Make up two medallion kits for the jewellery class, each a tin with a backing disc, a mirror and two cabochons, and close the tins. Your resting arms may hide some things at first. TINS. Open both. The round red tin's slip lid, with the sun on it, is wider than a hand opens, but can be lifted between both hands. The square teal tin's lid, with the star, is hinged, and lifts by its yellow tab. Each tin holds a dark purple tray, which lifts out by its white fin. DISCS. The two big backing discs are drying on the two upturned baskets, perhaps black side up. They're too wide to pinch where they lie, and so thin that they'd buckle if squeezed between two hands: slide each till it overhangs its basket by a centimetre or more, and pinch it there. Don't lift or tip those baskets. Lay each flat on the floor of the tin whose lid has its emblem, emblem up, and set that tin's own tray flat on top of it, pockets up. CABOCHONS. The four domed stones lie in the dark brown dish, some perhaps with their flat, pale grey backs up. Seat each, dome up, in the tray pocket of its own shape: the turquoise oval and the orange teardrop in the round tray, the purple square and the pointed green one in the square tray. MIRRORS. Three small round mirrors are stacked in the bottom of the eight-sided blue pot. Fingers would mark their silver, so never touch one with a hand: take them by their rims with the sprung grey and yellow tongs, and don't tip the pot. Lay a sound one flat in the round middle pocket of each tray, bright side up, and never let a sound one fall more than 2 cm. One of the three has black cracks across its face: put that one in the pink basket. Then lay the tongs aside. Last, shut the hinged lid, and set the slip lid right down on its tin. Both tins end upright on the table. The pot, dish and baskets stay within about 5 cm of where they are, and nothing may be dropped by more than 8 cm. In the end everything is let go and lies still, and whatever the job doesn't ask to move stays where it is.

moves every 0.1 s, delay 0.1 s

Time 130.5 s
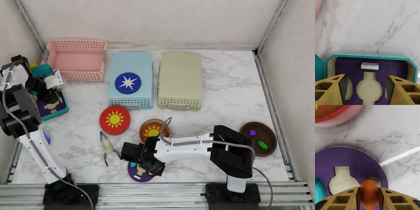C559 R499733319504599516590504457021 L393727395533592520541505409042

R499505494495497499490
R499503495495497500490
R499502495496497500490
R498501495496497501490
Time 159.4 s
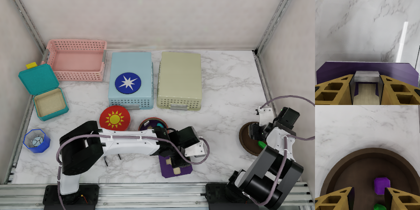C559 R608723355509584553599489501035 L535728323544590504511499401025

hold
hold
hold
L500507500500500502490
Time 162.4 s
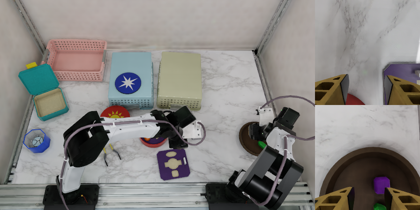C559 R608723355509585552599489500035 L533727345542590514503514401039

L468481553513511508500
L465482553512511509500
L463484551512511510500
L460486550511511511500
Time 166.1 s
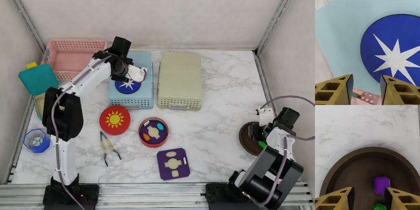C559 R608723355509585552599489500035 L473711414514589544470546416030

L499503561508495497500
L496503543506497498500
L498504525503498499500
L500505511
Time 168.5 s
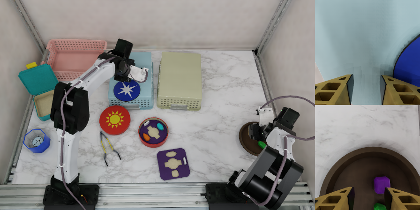C559 R608723355509585552599489500035 L473719420513589544471546416029

L499474483499501500500
L501461486502501500500
L503447492507500500500
L511439499517500498500
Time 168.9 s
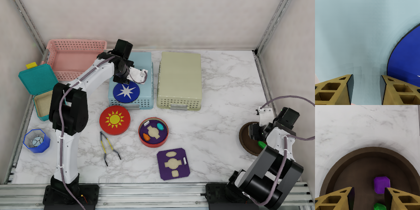C559 R608723355509585552599489500035 L472719415512591539470541414029

L517433508528499496500
L516438504531499495500
L513446503532497495500
L510450502531496495500
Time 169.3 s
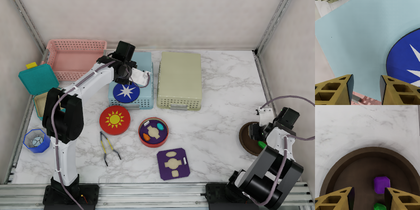C559 R608723355509585552599489500035 L476711411514586549468551420029

L509449501531495494500
L508447498532495493500
L506444495532494491500
L503444492532494490500
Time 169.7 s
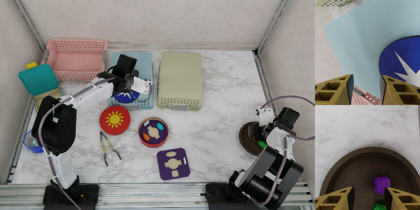C559 R608723355509585552599489500035 L478710405515577562467563430029

L502443491532493489500
L499445489532493487500
L498445487531492486500
L494446484531492485500
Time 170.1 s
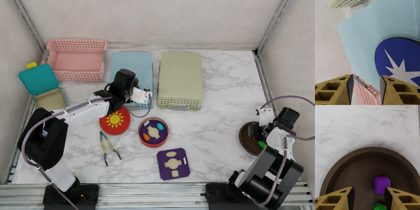C559 R608723355509585552599489500035 L478707397516565574469575442029

L492445482530492484500
L489447479530491483500
L487448478529491481500
L485451477529491480500
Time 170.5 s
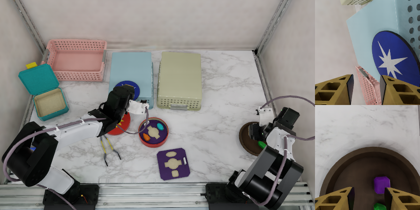C559 R608723355509585552599489500035 L476706387518551584473585454029

L482452476528491479500
L483457480526492480500
L485460483524493480500
L489468490521494481500
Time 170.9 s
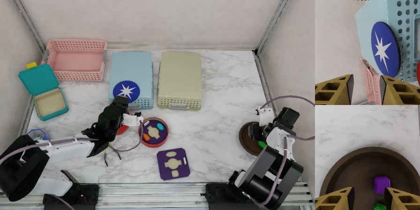C559 R608723355509585552599489500035 L471706377519538591480592466029

L491474494519494482500
L495479501517495483500
L498487505514495485500
L499494506511496488500
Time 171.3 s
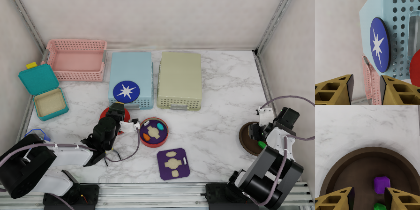C559 R608723355509585552599489500035 L469710374520531593485595472029

L499496506510496489500
L498496505508496491500
L497497505506496493500
L498487505507496492500
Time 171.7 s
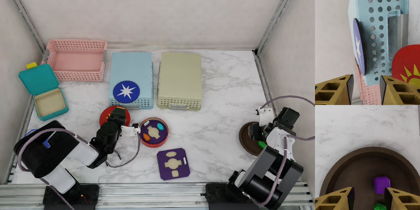C559 R608723355509585552599489500035 L468719374519533592483594470029

L499480506508496491500
L499476505508496491500
L498477505508496491500
L498477505508496491500
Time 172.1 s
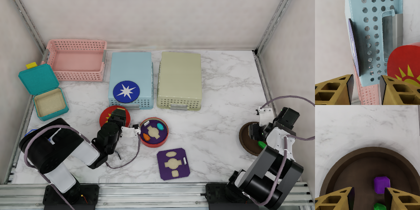C559 R608723355509585552599489500035 L468721374519534592483594470029

L498477505508496491500
L498479505507496492500
L498483504506497494500
L499487503504498495500
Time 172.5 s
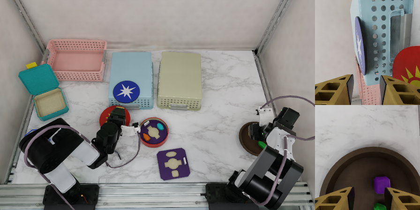C559 R608723355509585552599489500035 L468718375518529594487595473029

L500490502503499497500
L500494501
L501496500
L501497500
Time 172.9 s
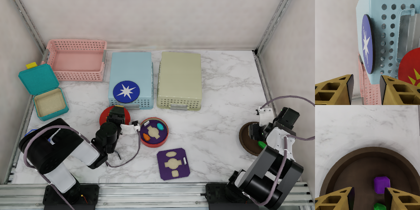C559 R608723355509585552599489500035 L468715375518526595491596475029

hold
hold
L501502500
L501503500
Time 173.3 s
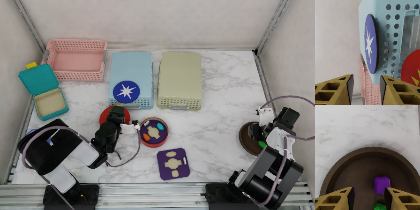C559 R608723355509585552599489500035 L468714375518525595492597476029

L501502500
L501503500
L501502500
L501502500
L501502500
L501502500
L501502500
L501502500
L499508507499503501500
L497513514499505501500
L501513521499504501500
L506506525501502500500
L513496525504502498500
L511496524505501498500
